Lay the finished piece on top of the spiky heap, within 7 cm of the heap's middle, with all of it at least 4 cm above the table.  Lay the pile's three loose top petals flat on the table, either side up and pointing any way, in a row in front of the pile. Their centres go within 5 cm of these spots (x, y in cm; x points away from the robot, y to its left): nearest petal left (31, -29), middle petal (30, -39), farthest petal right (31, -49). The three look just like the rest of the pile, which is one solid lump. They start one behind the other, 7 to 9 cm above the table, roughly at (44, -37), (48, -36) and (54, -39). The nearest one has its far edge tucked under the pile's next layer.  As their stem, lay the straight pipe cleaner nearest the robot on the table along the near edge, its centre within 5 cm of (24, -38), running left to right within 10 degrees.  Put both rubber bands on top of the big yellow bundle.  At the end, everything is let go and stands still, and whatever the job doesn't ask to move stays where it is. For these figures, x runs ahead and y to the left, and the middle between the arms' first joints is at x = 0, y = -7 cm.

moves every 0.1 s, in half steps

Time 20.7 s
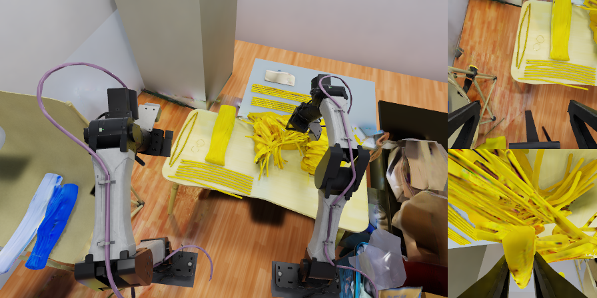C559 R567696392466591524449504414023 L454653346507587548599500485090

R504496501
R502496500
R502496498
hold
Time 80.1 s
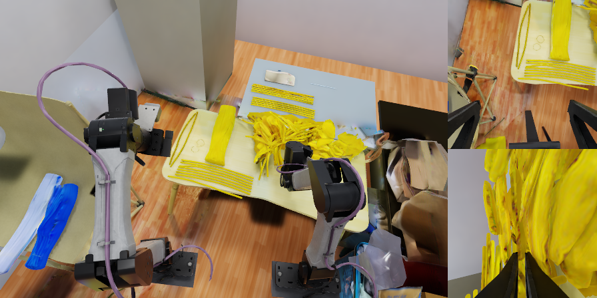C559 R590714379559537572487592462007 L454653346507587548599500485090

hold
R495500497
R489498494
R483498493
R478496489
R476494490
R478490491
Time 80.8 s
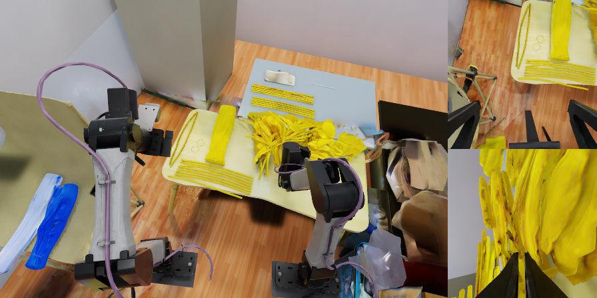C559 R588715378559539571488591460006 L454653346507587548599500485090

R487486494
R491486495506502501500
R497484496506502501500
R499482496508502501500
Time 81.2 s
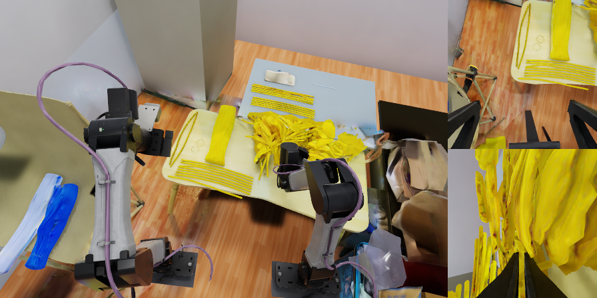C559 R586715377558540571488590459005 L454653346507587548599500485090

R500480498508502499500
R500482502508502499500
R501484504508502499500
R503488504506502499500
